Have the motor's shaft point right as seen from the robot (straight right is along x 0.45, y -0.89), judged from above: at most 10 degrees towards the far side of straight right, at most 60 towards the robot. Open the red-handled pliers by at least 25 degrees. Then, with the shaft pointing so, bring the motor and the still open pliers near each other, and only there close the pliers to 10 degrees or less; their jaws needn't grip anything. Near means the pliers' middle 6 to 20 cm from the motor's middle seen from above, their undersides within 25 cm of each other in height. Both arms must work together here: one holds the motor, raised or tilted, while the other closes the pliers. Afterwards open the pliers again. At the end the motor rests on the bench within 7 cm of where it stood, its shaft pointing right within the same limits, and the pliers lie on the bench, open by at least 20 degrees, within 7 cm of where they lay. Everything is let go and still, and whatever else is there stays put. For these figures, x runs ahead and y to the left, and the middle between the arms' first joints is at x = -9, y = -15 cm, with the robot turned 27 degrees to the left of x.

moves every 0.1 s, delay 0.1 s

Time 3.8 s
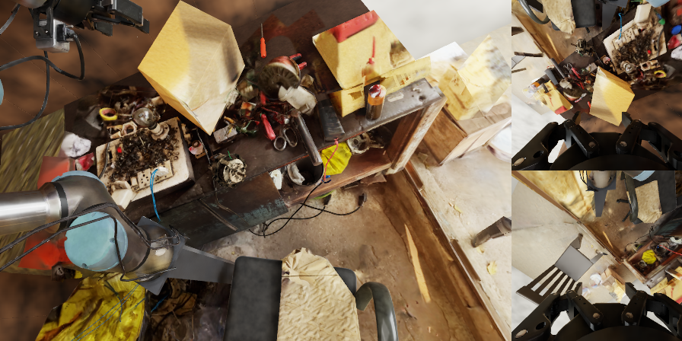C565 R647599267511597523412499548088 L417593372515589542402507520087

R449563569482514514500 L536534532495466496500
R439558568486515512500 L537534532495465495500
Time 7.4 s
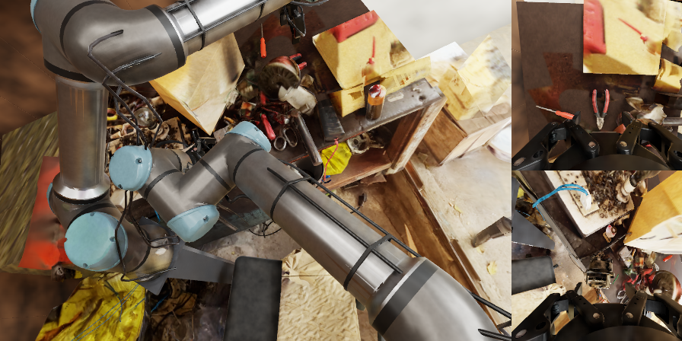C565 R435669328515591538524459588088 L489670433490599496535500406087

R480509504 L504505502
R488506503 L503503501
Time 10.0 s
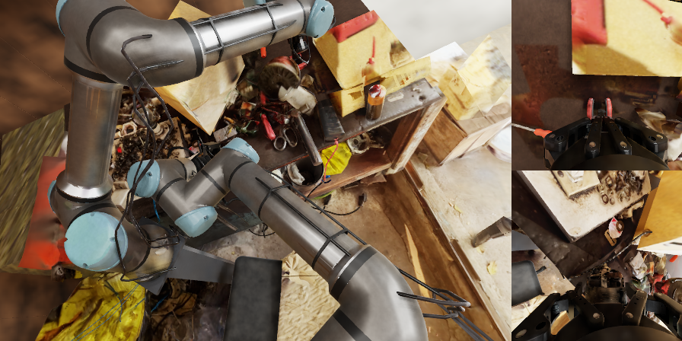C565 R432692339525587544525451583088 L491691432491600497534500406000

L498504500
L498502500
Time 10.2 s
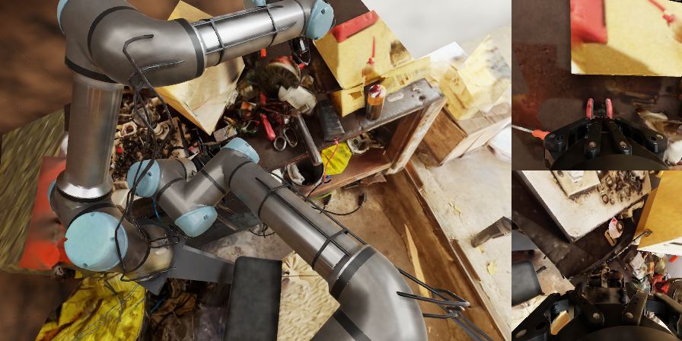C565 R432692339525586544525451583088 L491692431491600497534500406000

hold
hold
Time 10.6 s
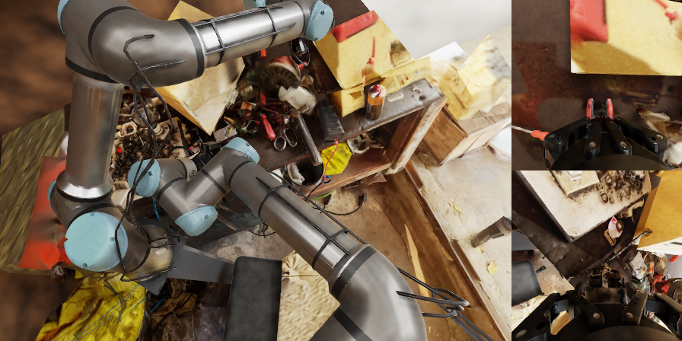C565 R433692339525586544525451583088 L491693431491599496534500406000

hold
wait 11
R500499500500500501467
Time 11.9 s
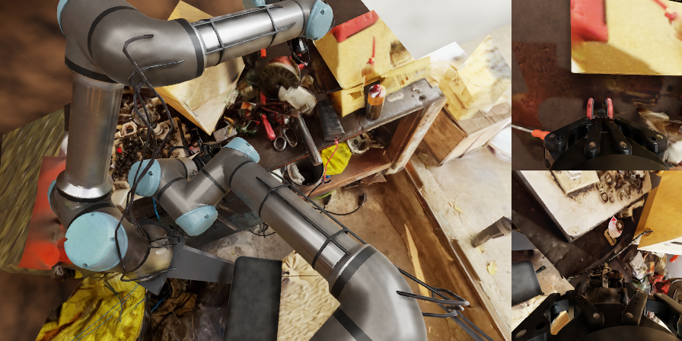C565 R433692339525586544525451583088 L491692432491599496534500406000

R500500500500500501467 L500501500
R500499500500500500467 L500503500
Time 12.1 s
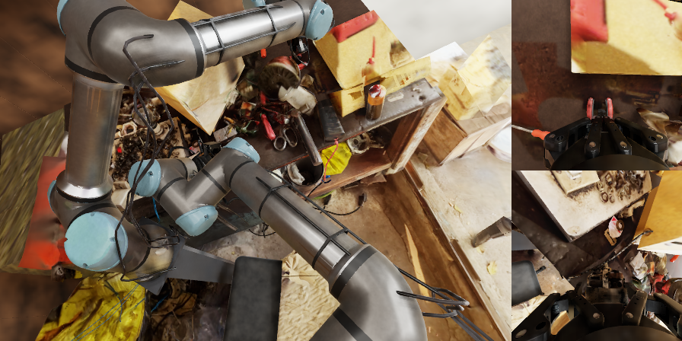C565 R433692339525587543525451583087 L491692432491599496534500406000

L500505500
R500500499500500500471 L500508500
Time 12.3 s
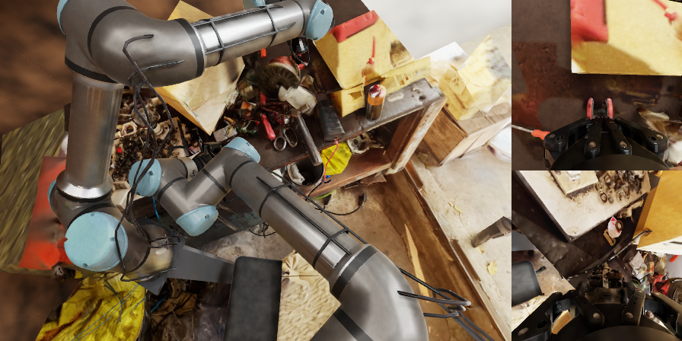C565 R433692339524587544526451583084 L491692432491600496534500406000

R500500499500500500472 L500511500
R500498499500500500472 L499514499
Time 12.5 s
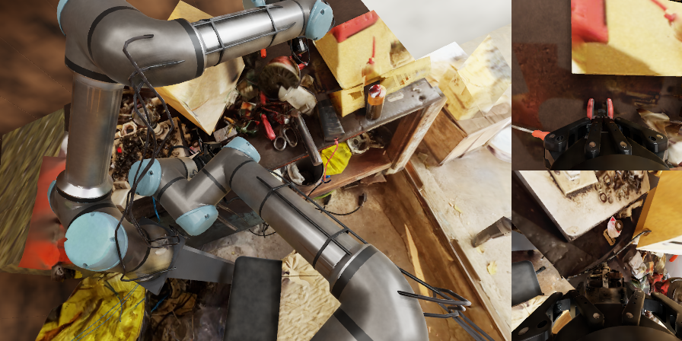C565 R433692339525586544526451583083 L491693432491600497534500406000

R500495499 L499516499
R502488500 L499515499
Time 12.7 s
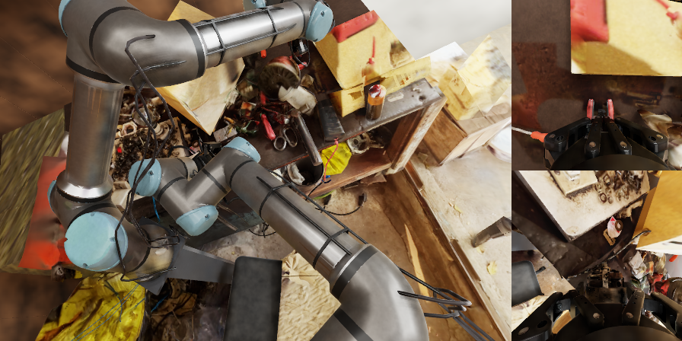C565 R433691339525586544526451583082 L491694432491600497534500406000

R503482502 L499513499
R506476503500500500475 L499510499
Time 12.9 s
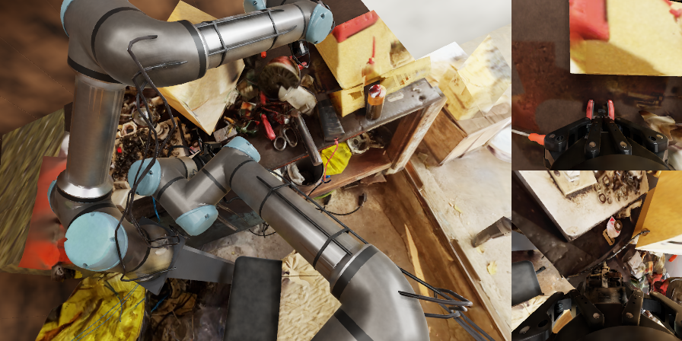C565 R433690339525587544526451583078 L491696432491600497534500406000

R508473505500500500477 L499508499
R508471507501500500478 L499506499
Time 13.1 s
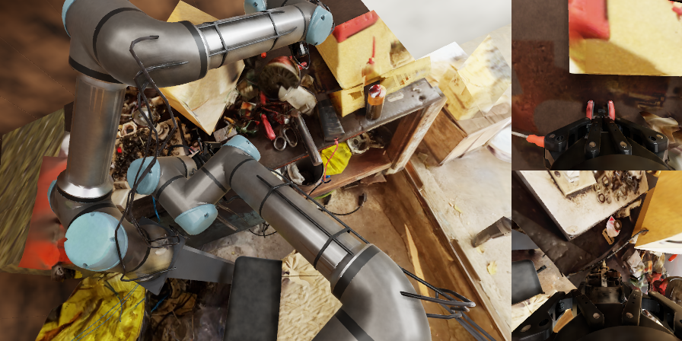C565 R434689339525587543526451583078 L491696432491600497534500406000

R507474506501500500478 L499505499
R505481504 L499504499
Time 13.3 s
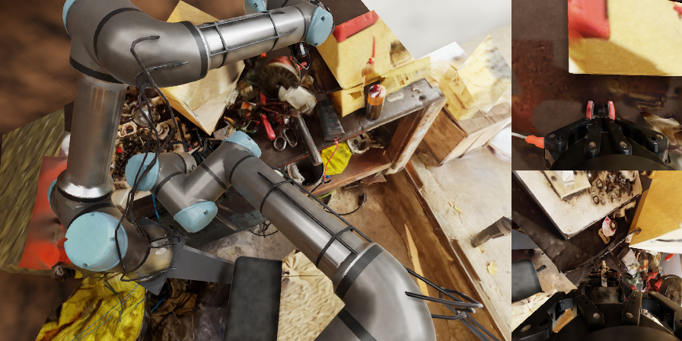C565 R435686340525587543526451583078 L491697432491600497534500406000

R503486503 L499502499
R502490503
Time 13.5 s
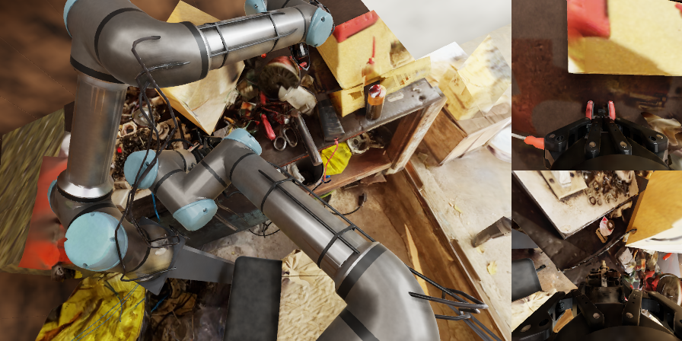C565 R435684340525587543526451583078 L491697432491600497534500406000

R501492502
R500493502
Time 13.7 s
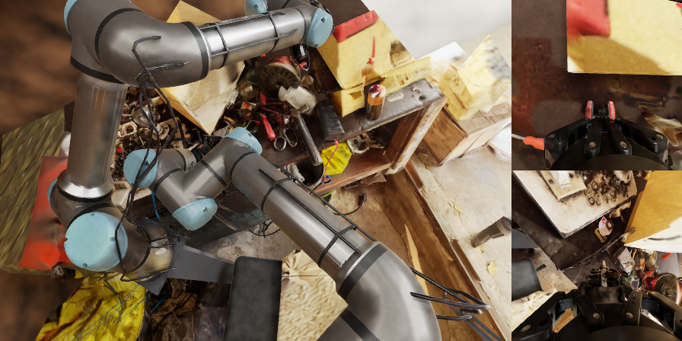C565 R436684340525587543526451583078 L491698432491599496534500406000

R500494502
R500494502
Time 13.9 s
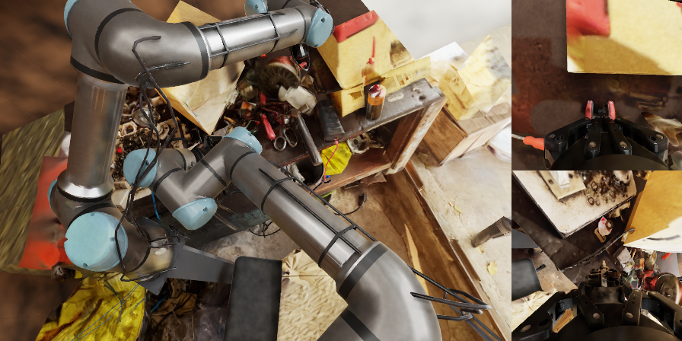C565 R436683341525587543525451583078 L491698432491599496534500406000

R500495502
R500496501
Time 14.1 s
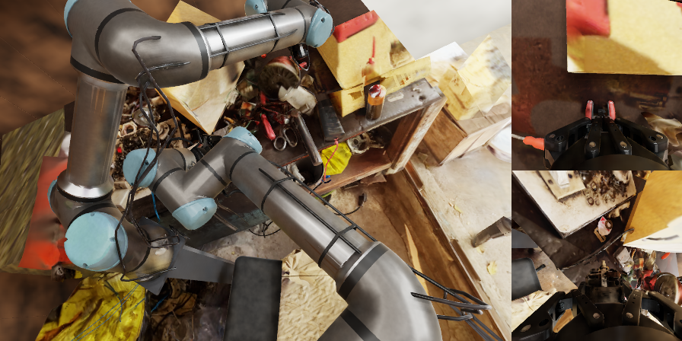C565 R436683341525586544525451583078 L491698432491599496534500406000

R500498501
hold
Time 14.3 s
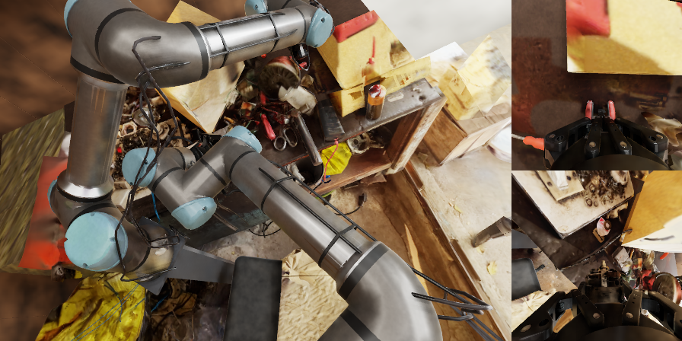C565 R436682341525586544526450583078 L491698432491599496534500406000

hold
hold
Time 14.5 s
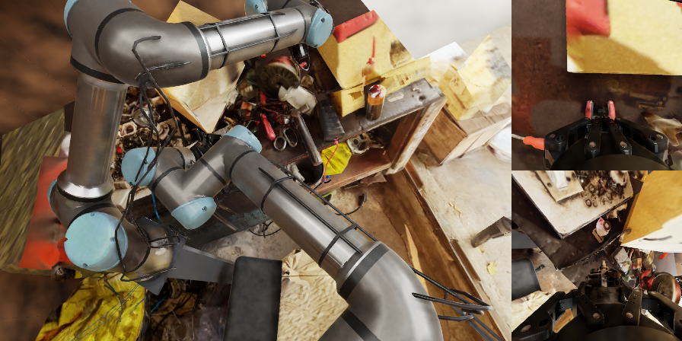C565 R436682341525586544526450583078 L491698431491599496534500406000

hold
R503499501502500500490 L499500503500496500514
R507497502503500500490 L498500506500492500512
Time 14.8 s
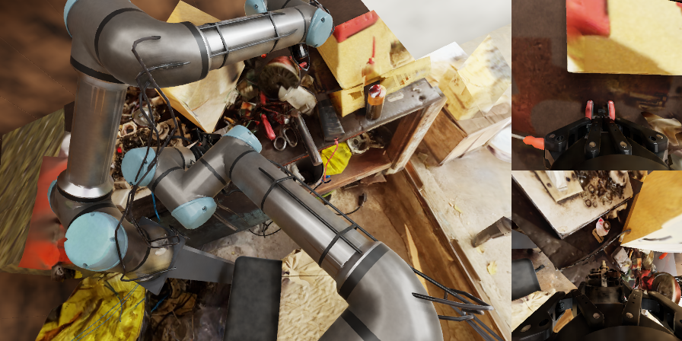C565 R436682341525586544526450583078 L491698431491599496534500406000

R517491506508499500490 L495500511500485500524
R525485510511498499490 L492501515500479500524
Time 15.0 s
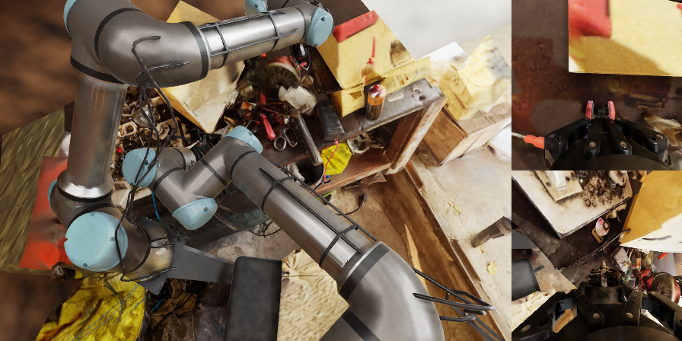C565 R437681342525586546526449582078 L491697432491600496538500407009

R537478516516498498490 L489503517500475501527
R547472520520497497490 L488504518500472501523
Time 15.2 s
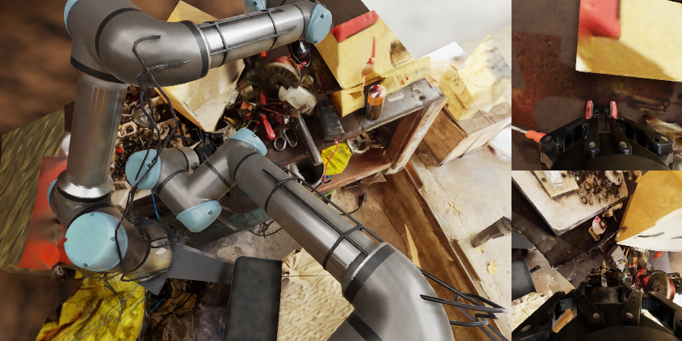C565 R439680343524584549525446580078 L490697434491600496544500410016

R558467527523498495490 L486504518499471501528
R566463532525498493490 L485504518499471500524
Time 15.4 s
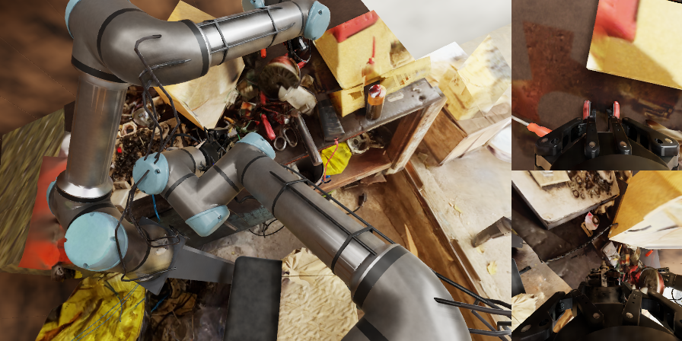C565 R444677345525579556523439576078 L489697436491599495554500416028

R570462538526498491490 L484505517499472500522
R572463544527499489490 L484505516500473500518
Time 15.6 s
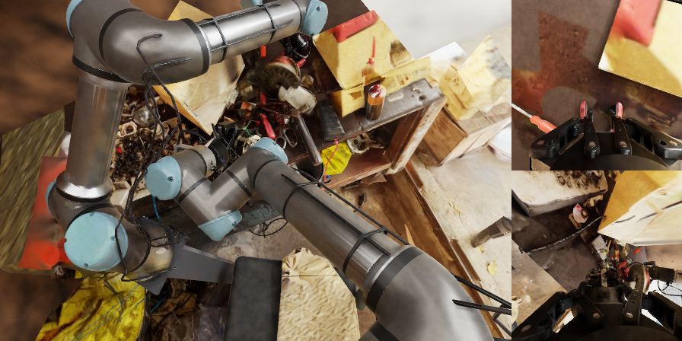C565 R451673349526573564521431570078 L487697438492599494564500423040

R569466548526500488490 L487505512500479500510
R566470551525500488490 L491504508500485500506
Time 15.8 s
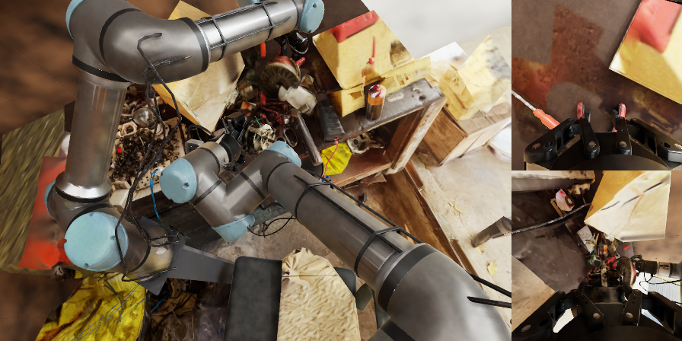C565 R460668354528564572517423562078 L486697440493599493572500430050

R560475553522500489490 L494502505500491500496
R555483553520500490490 L496500503499495500494
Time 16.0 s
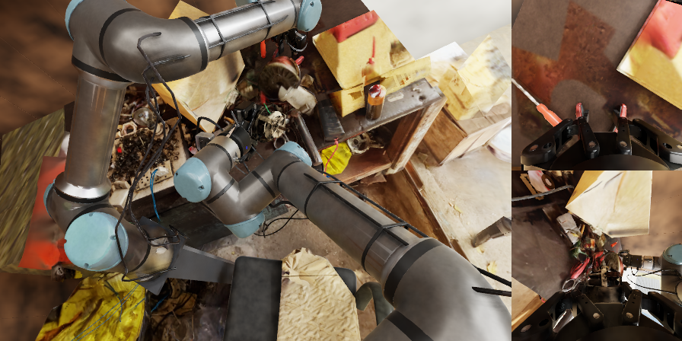C565 R467663361531554578514416553078 L484697441493600493577500436054

R547487549517500492490 L497492501
R540489546515500494490 L498484500
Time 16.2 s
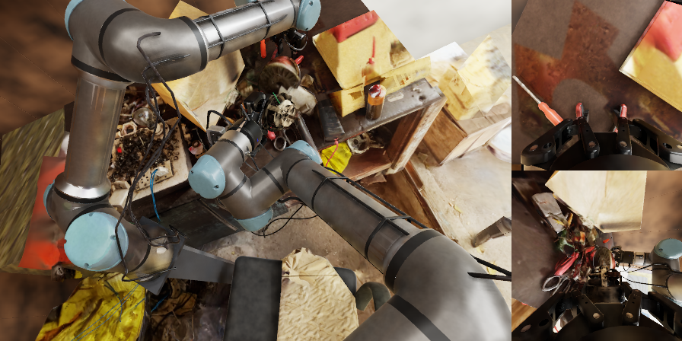C565 R474661367533546583510411545078 L484697441494600492578500438052

R532493538511500495490 L492482492497500503518
R525496532508500496490 L487479484495500504520
